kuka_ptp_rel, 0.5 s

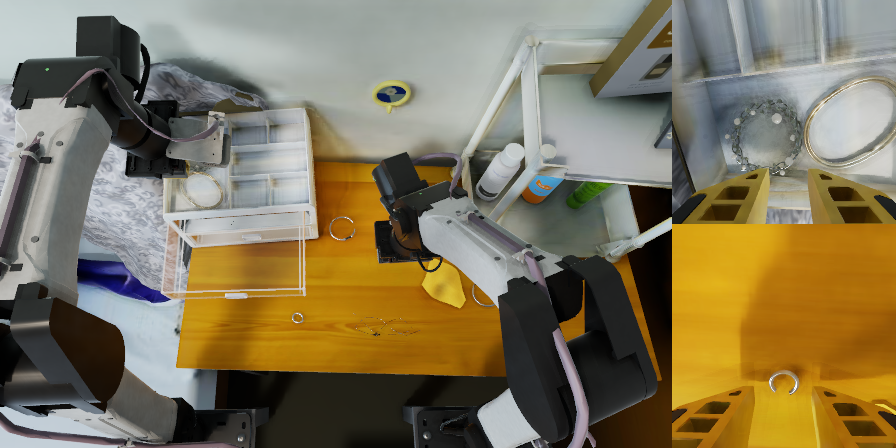R joints 21 102 59 -41 3 18, 299 -120 25, 11 0 -99, 5 -100 0, 32. L joints 2 105 101 -72 9 95, 396 220 195, 24 -14 -96, -97 5 -25, 21. Camera 65 -4 776, 35 0 -94, -1 -100 0

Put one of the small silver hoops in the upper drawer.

R: PTP_REL {A1 -0.03, A2 3.08, A3 -0.34, A4 1.51, A5 -0.13, A6 -0.02}
R: GRIP(31.6)
L: PTP_REL {A1 -2.13, A2 -0.62, A3 -0.97, A4 2.51, A5 -2.39, A6 -18.65}
L: GRIP(20.2)
